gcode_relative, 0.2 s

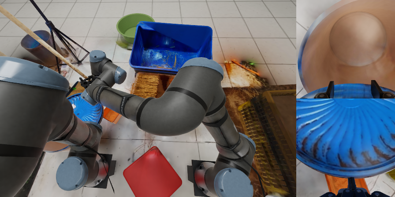R 408 348 310, -27 24 -93, 70 71 -2, 0. L 176 577 314, 16 -19 -97, 71 70 -2, 60. Camera 71 -3 1015, 44 5 -89, 6 -100 -3

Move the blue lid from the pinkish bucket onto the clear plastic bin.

T1 G91 G1 X3.3 Y-11.4 Z-0.1 A-0.1 B0.2 C-0.9 S0.0
T2 G91 G1 X6.0 Y-8.8 Z0.1 A0.3 B0.1 C-0.6 S59.8
